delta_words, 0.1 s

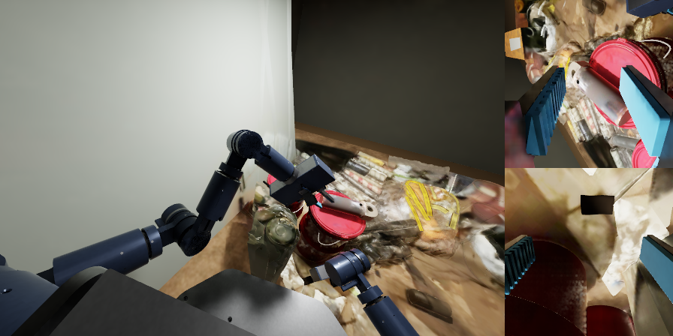R 312 830 228, -3 99 16, -97 1 -24, 70. L 224 407 303, 75 66 -4, -65 76 3, 34. Base. Head 18 42. Camera 631, 0 66 75, 100 -1 0

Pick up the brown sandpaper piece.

R right 2 down 12 near 2 tipnear 1 close 5 L right 0 tipaway 0 open 1 B500500500 E500500
